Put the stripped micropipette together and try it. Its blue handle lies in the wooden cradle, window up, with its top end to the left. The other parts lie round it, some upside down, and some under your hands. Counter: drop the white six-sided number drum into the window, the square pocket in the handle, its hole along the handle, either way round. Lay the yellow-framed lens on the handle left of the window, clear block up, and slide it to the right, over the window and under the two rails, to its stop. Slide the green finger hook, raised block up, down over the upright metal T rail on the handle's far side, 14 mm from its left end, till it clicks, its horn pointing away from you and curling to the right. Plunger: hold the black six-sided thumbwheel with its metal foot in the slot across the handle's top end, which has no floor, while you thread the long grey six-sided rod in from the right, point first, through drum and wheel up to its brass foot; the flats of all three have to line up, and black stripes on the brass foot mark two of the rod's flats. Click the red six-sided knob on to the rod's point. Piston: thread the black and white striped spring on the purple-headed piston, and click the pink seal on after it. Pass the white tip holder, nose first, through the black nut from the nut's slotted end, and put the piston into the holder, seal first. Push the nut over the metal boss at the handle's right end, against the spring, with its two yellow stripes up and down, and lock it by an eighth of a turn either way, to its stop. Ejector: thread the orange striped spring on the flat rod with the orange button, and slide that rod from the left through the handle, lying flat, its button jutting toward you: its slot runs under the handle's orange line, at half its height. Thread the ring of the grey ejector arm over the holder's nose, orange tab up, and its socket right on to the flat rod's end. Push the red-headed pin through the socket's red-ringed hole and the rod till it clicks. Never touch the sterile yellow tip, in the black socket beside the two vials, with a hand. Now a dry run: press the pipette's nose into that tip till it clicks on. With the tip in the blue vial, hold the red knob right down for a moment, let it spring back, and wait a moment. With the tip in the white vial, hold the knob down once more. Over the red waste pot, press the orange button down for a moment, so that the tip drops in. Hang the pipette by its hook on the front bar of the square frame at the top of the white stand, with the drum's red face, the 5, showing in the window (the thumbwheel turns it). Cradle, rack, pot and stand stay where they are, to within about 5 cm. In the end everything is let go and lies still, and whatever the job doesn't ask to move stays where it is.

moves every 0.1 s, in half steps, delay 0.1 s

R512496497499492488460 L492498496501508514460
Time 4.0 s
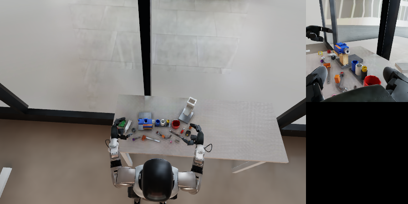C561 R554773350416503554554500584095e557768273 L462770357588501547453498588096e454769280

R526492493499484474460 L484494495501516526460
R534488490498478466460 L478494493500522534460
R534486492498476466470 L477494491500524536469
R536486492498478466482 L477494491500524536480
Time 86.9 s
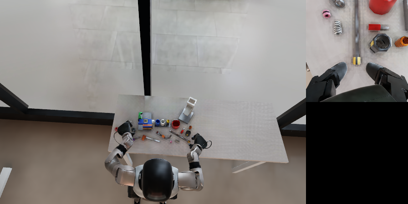C561 R565804343461589525553500585033e561766277 L467802364540588527463489592041e446759302

hold
hold
hold
hold
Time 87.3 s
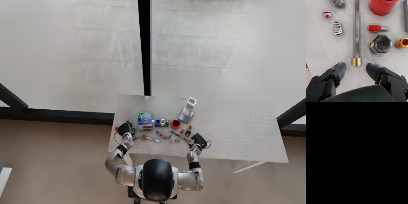C561 R565804343461589525553499585033e561766277 L467803364541587527462489592041e447759301

hold
hold
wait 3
R496510502 L502508500
R494518502500500502500 L504514500
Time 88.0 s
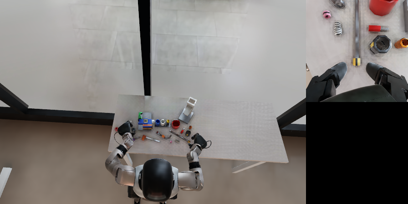C561 R565804343461589525553499585033e561766278 L467802364541587528462489592041e447759301

R494522502 L502518502
R496520502 L502518502
R494518502 L502516502
R494518502 L504514504
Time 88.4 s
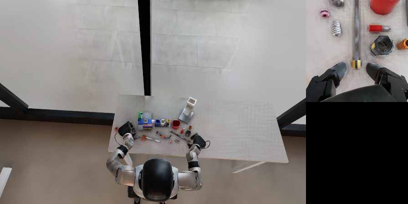C561 R564807344461589525553499585033e560767278 L468805364541587527462489592041e448760301

R494516500 L504512504
R496514500 L504510504
R496510500 L502508504
R496508500500500504474 L502504502500500500472
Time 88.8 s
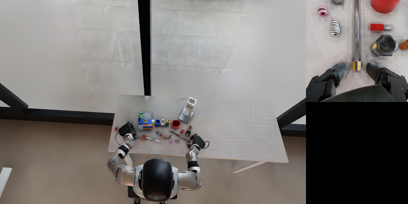C561 R564809344461589525553499585033e559767279 L468807364541587528462489592041e449761302

R496504500500500504474 L502502502500500500472
R496502500500500504484 L504500502500500500481
R498502500500500502495 L504500502500500500490
R498502500500500502495 L502500502500500500490
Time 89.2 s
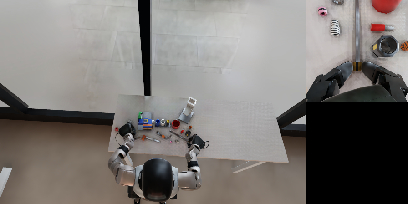C561 R563810344460588525552500585015e559767279 L468808364541587528462489592029e450761302

R500502500500500502495 L500500502500500502490
hold
hold
hold
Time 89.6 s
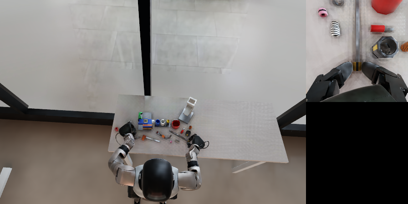C561 R563810344459588525552500585015e559767279 L468808364541587528462488592029e450761302

hold
R494482492500494500490 L500486500495494486490
R487462487500486500490 L500472498490490472490
R470442496500476500490 L502464498488486463490
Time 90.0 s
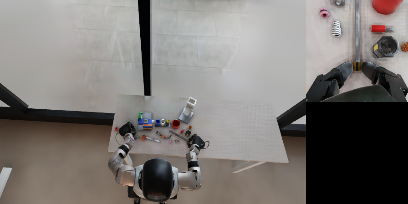C561 R562808343458588523550501587015e560766279 L468806365545585527459493591029e449760302

R454434509502472498490 L502464498486486463490
R458448508500476498490 L502474498488488471490
R461452526502478498490 L500474496490488472490
R462454544502476500490 L500472496490488472490
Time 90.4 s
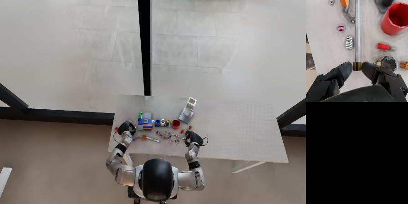C561 R556798345454587517537501593015e563765280 L469800365557578525452507588029e447759302

R468460546502476500490 L498472498491490474490
R473470550498476498490 L500472498490490472490
R473474558498474500490 L500470496490488470490
R475478555498476500490 L502470498492488472490
